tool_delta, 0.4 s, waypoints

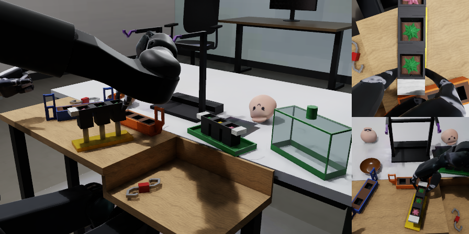R -155 319 956, -29 94 -18, -50 2 87, 35, tips -3 92 169, -5 145 185, -15 93 120, -33 96 122, -55 97 119. L -426 251 1076, 92 -14 -37, 29 -36 88, 90, tips -3 89 162, -3 198 157, 8 104 106, 27 105 107, 46 109 110. Camera 418, 0 34 94, 100 1 0

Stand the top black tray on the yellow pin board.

R497503507499501500465i500500500
